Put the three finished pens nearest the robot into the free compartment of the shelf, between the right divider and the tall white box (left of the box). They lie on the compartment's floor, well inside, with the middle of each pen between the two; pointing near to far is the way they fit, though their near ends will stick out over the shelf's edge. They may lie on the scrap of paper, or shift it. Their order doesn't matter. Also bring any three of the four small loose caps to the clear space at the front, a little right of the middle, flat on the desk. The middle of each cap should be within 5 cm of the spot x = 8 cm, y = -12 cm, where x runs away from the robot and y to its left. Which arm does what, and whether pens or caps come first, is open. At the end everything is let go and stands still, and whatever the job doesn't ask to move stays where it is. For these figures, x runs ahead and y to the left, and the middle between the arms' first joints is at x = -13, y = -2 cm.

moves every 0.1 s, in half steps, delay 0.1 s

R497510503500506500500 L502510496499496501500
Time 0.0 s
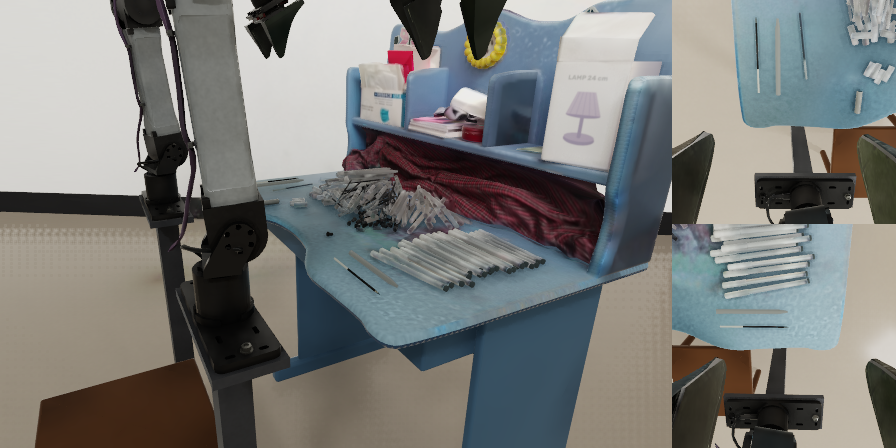C519 R536493394542588523546502411087 L467493523545587522544500410087

R497520506501512499500 L505522490496490501500
R493540510502526496491 L509542483491480502495
R490542515505536490491 L515548475490474501495
R489544518505546485488 L518552472492466500492
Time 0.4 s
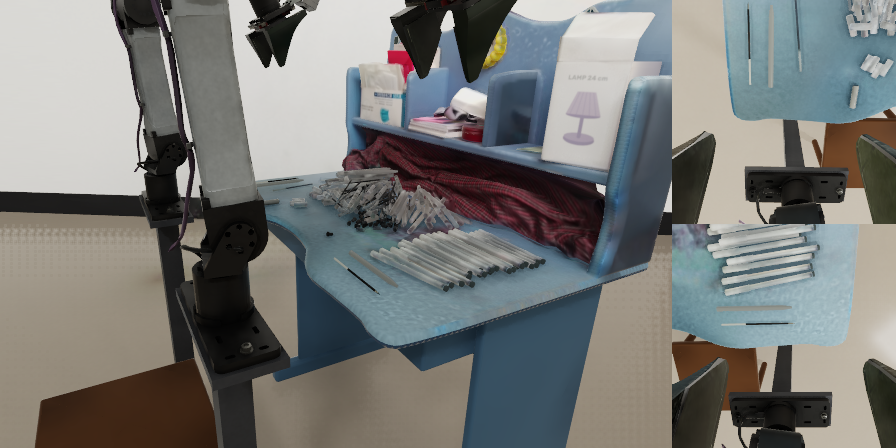C519 R534501395538590520542503409081 L468499521539590518548497412085

R497544517506554480493 L520550471493460495495
R501550518505560479489 L521554473493454495493
R505552517505562479492 L522556471492452494495
R508550517507564478489 L527558473492452494492
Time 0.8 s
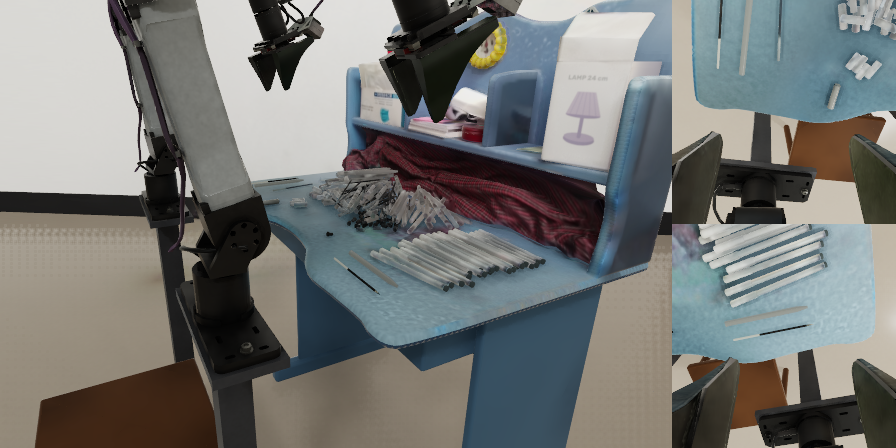C519 R530511397542590512526501403070 L469510515532593517560494420077

R509550516508566476493 L527558473492450494495
R506552516508566476489 L528558471492450494493
R505552514509566478492 L528560471492450497495
R504552513509566478488 L528562471492450497492
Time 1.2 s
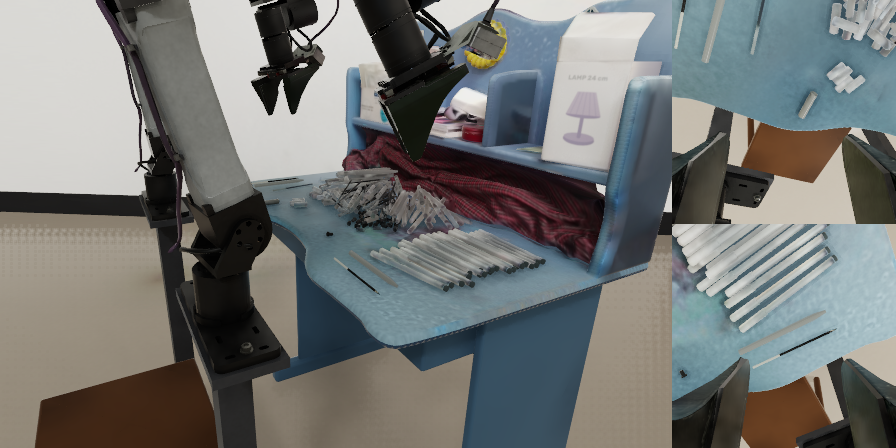C519 R528523401546589499500498400057 L472522510524596515575491435069

R504552513509566478492 L528568471490452498495
R502556514505566479489 L528574471487452501492
R502562514505566482493 L529578470486452502495
R501570513503566483489 L531580469486452502492
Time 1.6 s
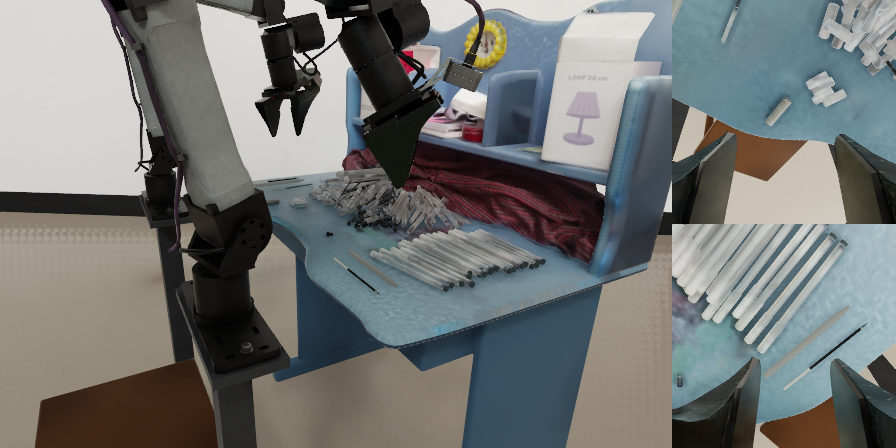C519 R525535404549586486470501404041 L474535503518597513589489456058

R498572510503564483492 L530580467486452502495
R498568510502562482488 L530576467486454502493
R498560507501558483493 L528568469486458502495
R500546503502548485500 L525552474489466500500
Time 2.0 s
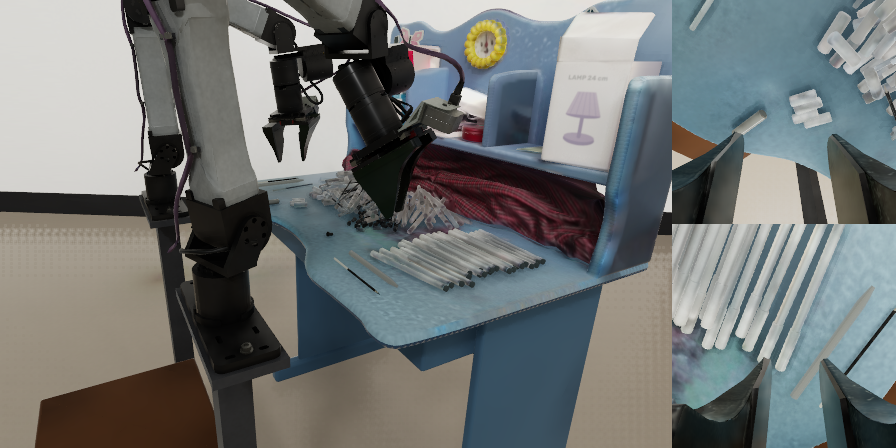C519 R523547408546584473446503416028 L477548499511599510597491476050

R499536499501542486494 L521544475489470500500
R497530494499536487494 L518538475489476500500
R496530496496530490495 L512534475490480501500
R495526491495524491500 L509530475490484501500
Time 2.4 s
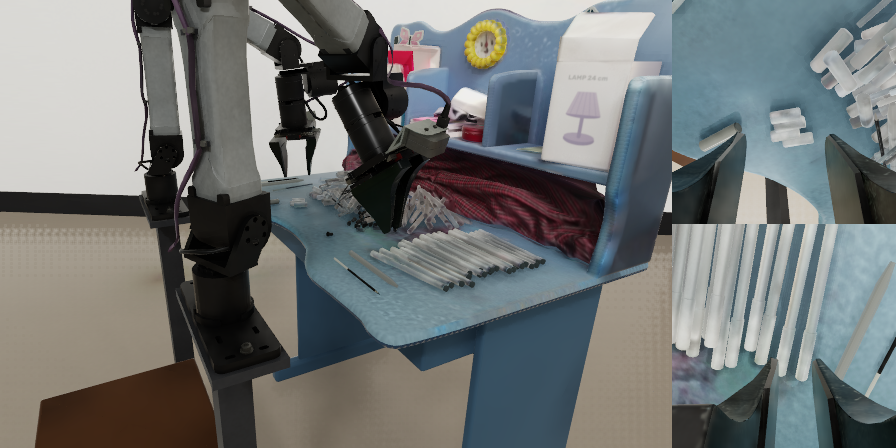C519 R523554410544584467431508428021 L480554496510599508599491490048

R495522488493520493500 L507524478491486502500
R496518487492518494500 L505524479491488502494
R496516487492516494500 L504524480491490502494
R496516487490514495500 L499524479491490505500
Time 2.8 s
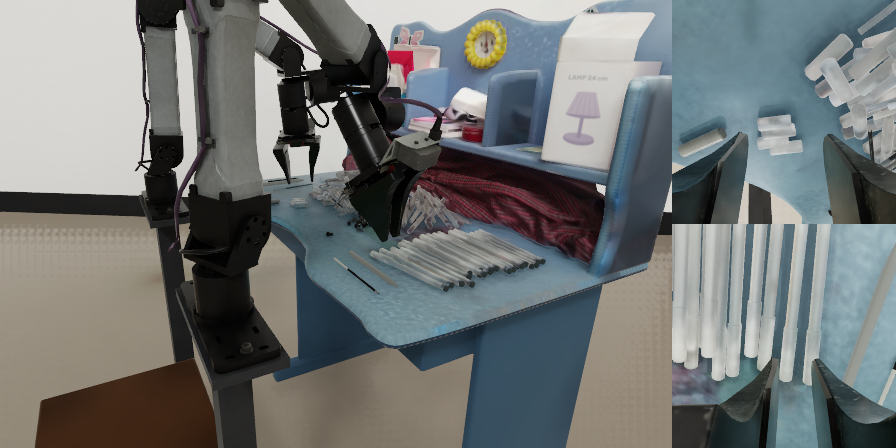C519 R523557411542583464425509434020 L481557495510599506599490497046

R495512488492512494500 L499524479491490505500
R495508486490510495500 L498518480493492504500
R496504487490506495500 L496514481494496503500
R498500483490504495500 L496508484494498503500
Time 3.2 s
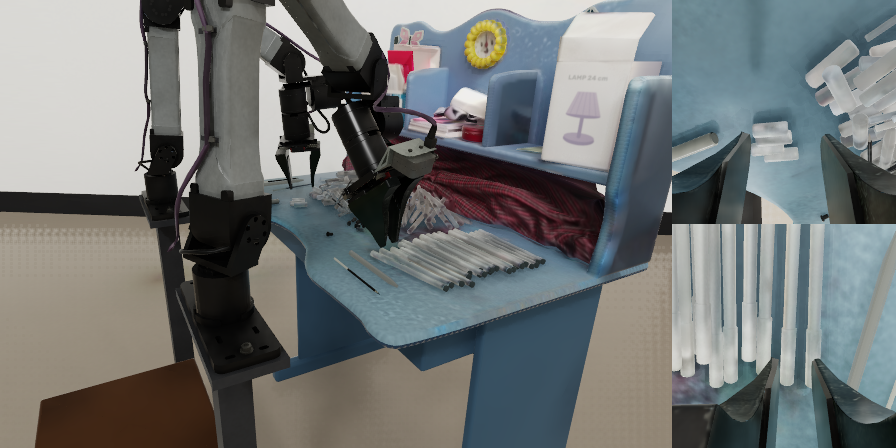C519 R522560412540583462421510439020 L482560494509599505600491502042

R498500483489502497500 L496506487494500503500
R498498483489500497500 L495506486496500504500
R498498483489500497500 L493506487496500504500
R495498483490500498500 L495506488
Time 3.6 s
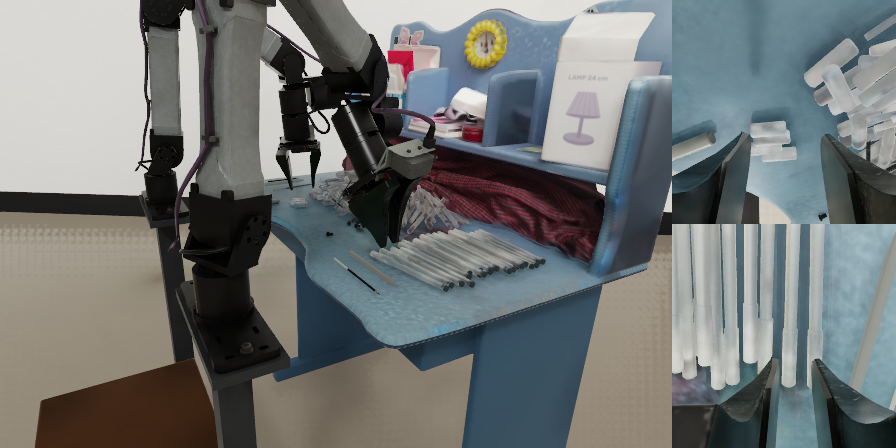C519 R522560412541582461421511440020 L482560493510599504600490502042

R494500484490500501500 L493506493
R494502484491500502500 L495504494
R492502486493500504500 L497502497
R492500488496500504500
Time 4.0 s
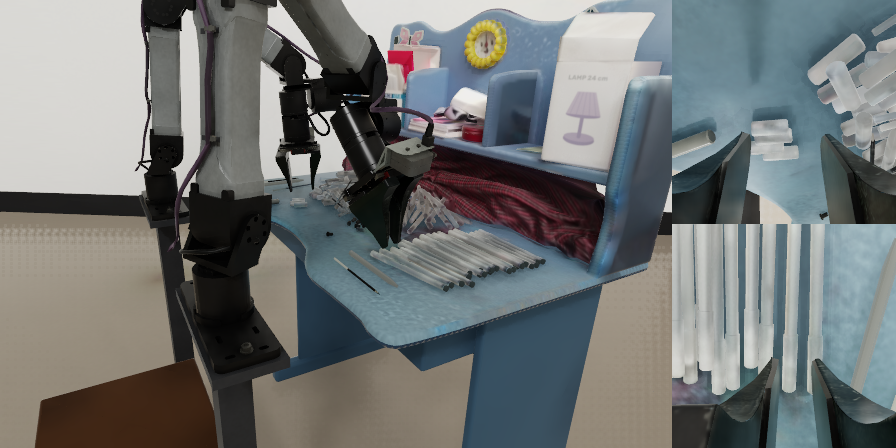C519 R523560411543581459421511440020 L482561493509600503600491502042

R493500493
R496500496
hold
hold
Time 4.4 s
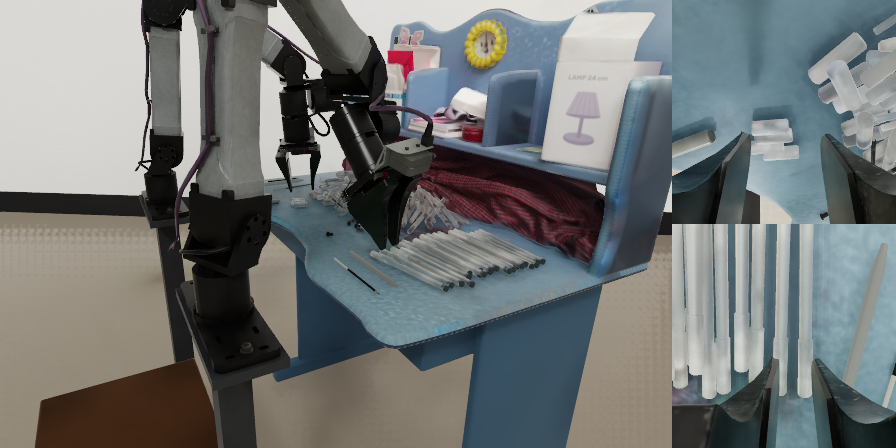C519 R522560410541580458421509440020 L482561492509600503600491502042

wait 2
R494510500497500503500 L496510496500506506500
R490522498494500505500 L493522493498512510500
R487530495491500508500 L490528493498512513500
R488532492488500508500 L490526495497510511500
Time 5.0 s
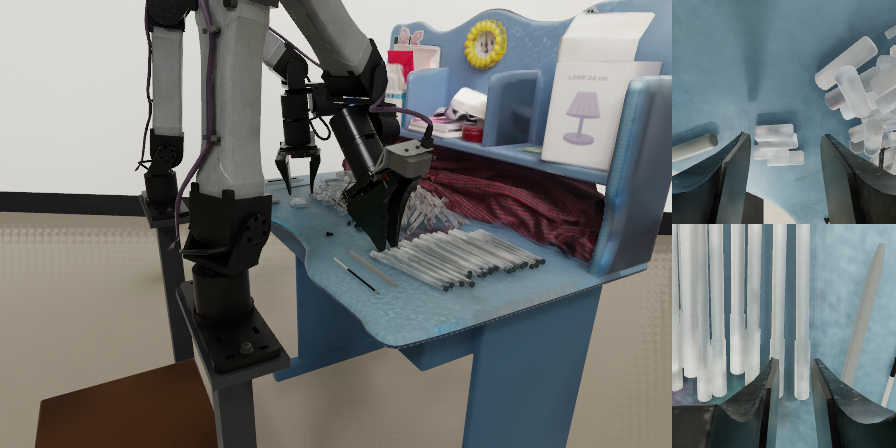C519 R521561409540580456421507439020 L481564491505600502600495501042

R490528495491500508500 L493518498498508507500
R493520498494500505500 L494510500500506506500
R493518498496500504500 L496510498498506504500
R494516500496500504500 L494512500498506507500
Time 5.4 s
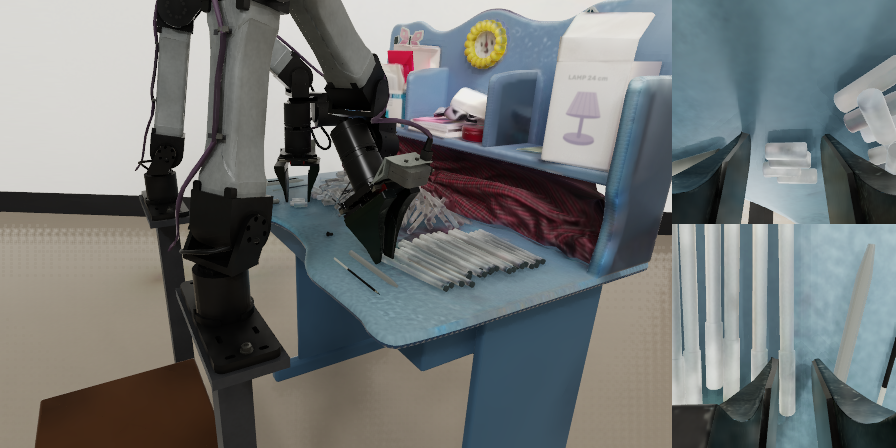C519 R520565408537579452421500439020 L480567491500600500600500500042

R493518498494500505500 L493516498498506507500
R493520498494500505500 L492518500497506508500
R493520498495502507500 L490520498498506510500
R493520498495502507480 L489520500498504510460
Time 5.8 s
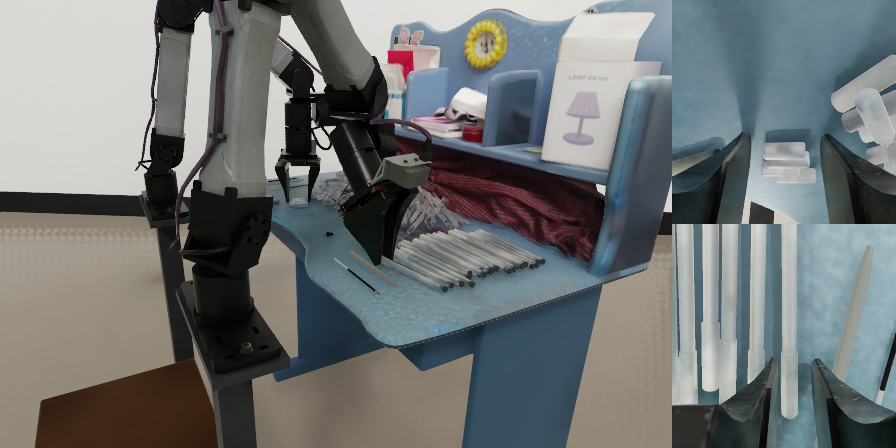C519 R520565408538578451421499438020 L480567491500600500600500499042

R493520498498504507480 L487520501500504508460
R492518500500504508491 L480520499500504511478
R493518501500504508492 L480520499500504511477
R491518502500504508492 L480520499501504510477
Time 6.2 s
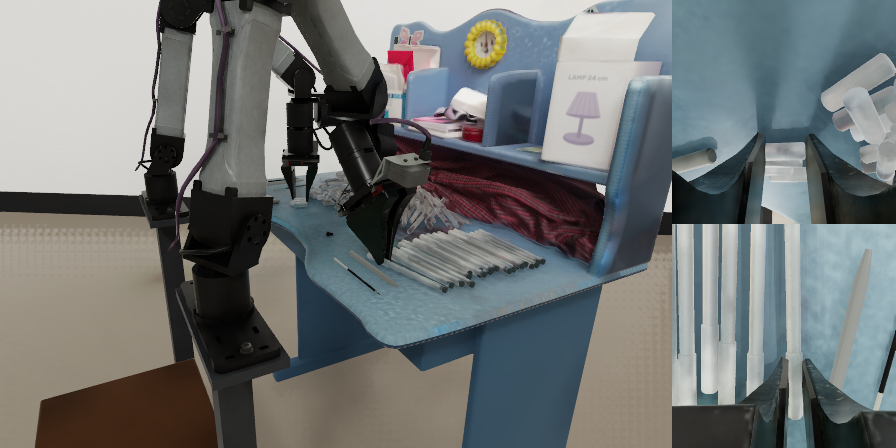C519 R520565407538577450421499438008 L481567490501600499600499499024

R491518502500502508492 L480520499501504510490
R491518502500502508492 L480520499500504511490
R491518502500502508492 L480520499501504510490
R491518502500502508492 L480520499501504510490
R493518501500504508492 L480520499501504510490
R493518501500504508492 L480520499500504511490
R491518502500504508492 L480520499500504511490
R491518502500502508492 L480520499501504510490
R494504505506502503492 L483512499501504507490
R498492510511502500492 L486504502501504504490
R504466519520502492492 L489494502503504500490
R510438526530500486492 L494484503504504496490
R514412530527486485492 L498468504506504489490
R516400529519472491492 L504454504509504483490
R513408523503458497492 L512444492508508482490
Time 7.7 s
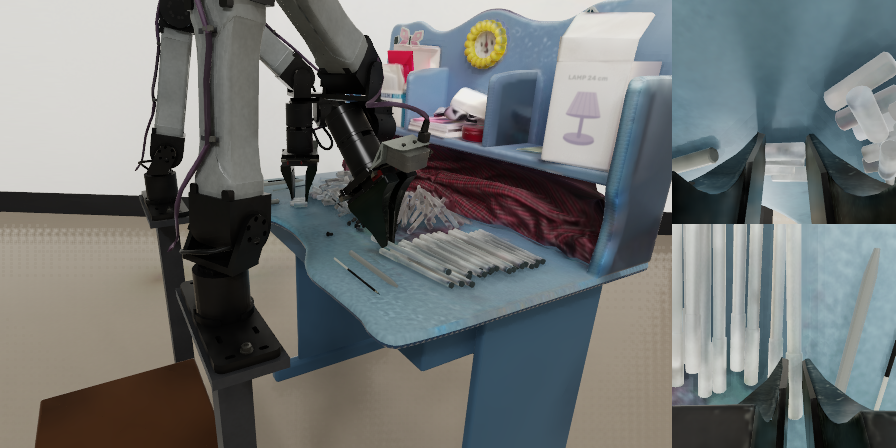C519 R521557409544579458423510437008 L481566490501600499600499499024

R516410523494450500492 L518442478508512485490
R518408522489446500492 L516452458506516492490
R518404519487444498492 L518452448504516496490
R518402519486442497492 L519452441504516499490
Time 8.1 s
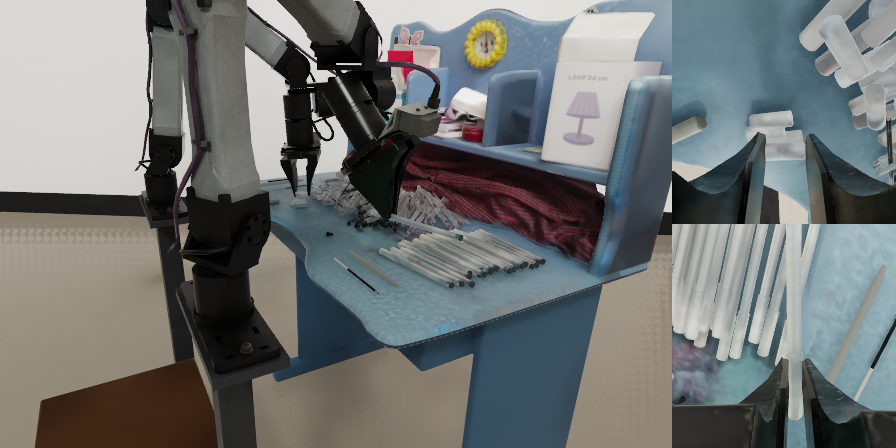C519 R523547411550579466437506423008 L483562485507600500599493491024

R519400518486442497492 L518456440503514503490
R519398518487442495492 L512464437503514506490
R519398518487442495492 L507474437502514511490
R519398515487442495492 L505484435504514513490
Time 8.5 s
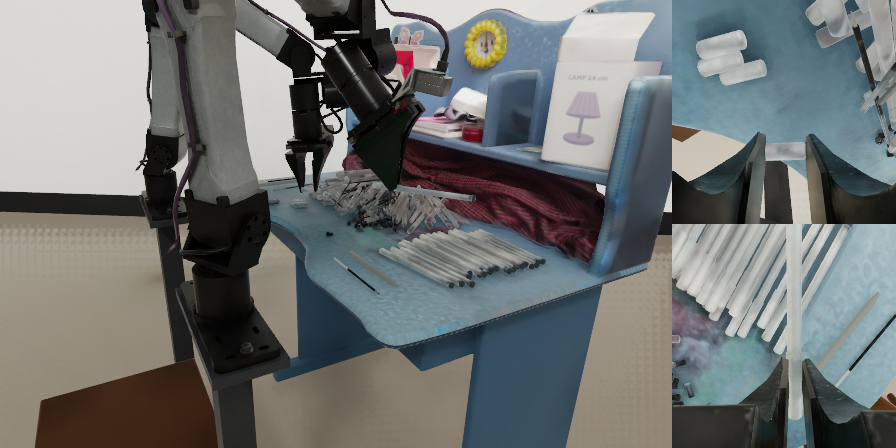C519 R524536413557578473459499409008 L487556473508600499598492480024

R521398516489442494492 L505486435502514511490
R523402519490442495492 L510486437502514509490
R523404522490440495492 L510488437502514509490
R529410528494440497492 L514490435501514507490
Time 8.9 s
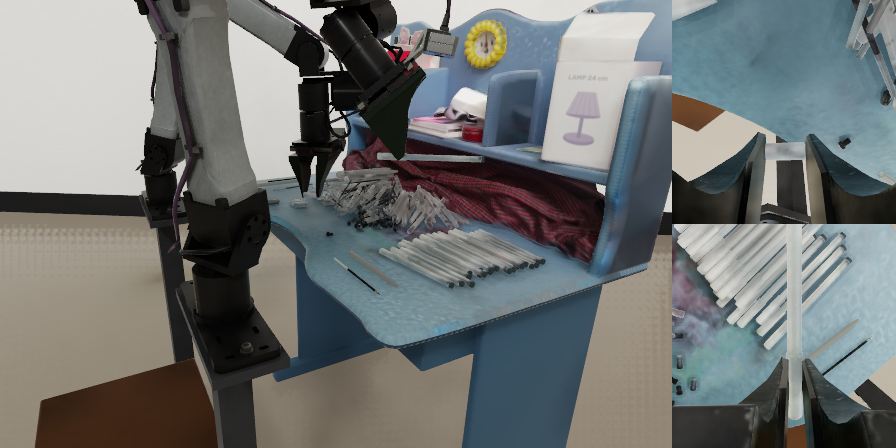C519 R526525414562576482485489402008 L490556461504600498595496470024

R533412530497440497492 L512492434501514507490
R544418538500440497492 L514494435501512504490
R552420550503440494492 L517496436501512501490
R568434562505440493492 L517498438500512500490
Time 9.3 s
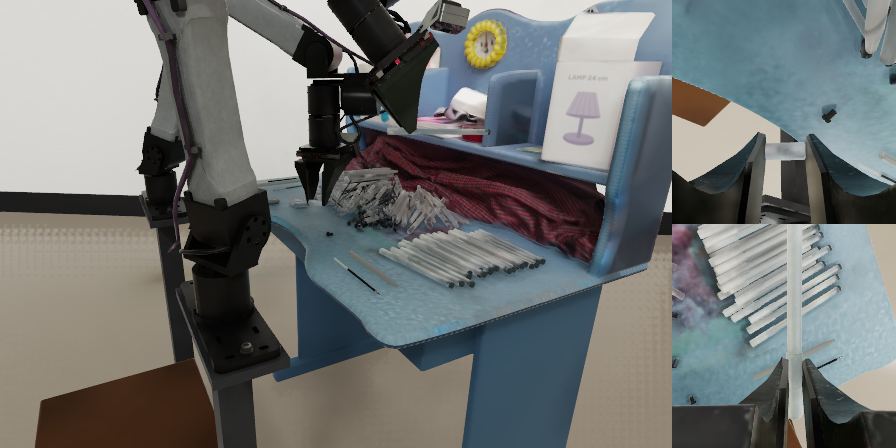C519 R529517415563577490508482402008 L492556450503600498592497462024

R583450575507440493492 L518498440500510500490
R579462574510450493492 L514496457500508500490
R588466577516458488492 L516496461500506500490
R597462579522464482492 L514496462500506497490
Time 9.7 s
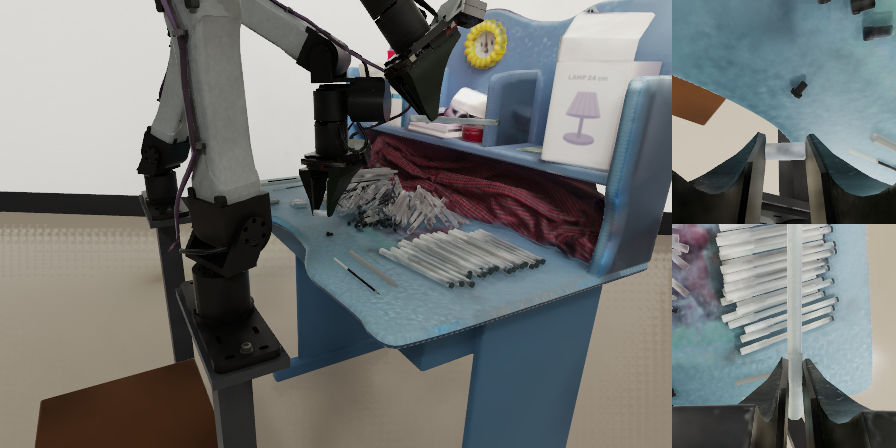C519 R537514419560580501533477408008 L495557439504600497589496454024

R612460579523468478492 L516498458500508497490
R592458570523474478492 L511498471
R595460567525478477492 L515500472500504497490
R604460565528482474492 L518502472500504497490
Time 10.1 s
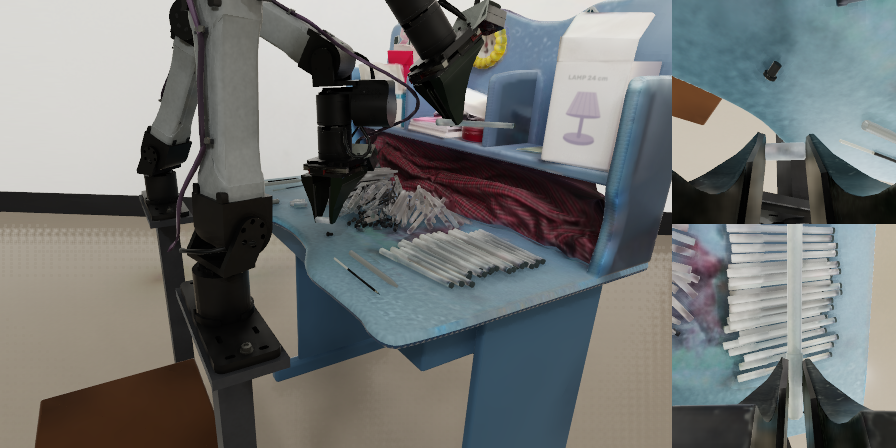C519 R547516424559580507542477412008 L497558433504600497587495451024

R622460567529486473492 L521504464500506497490
R602460561528488474492 L517500471
R598468562526488476492 L514506476501504499490
R599476563525490477492 L514508479501504499490
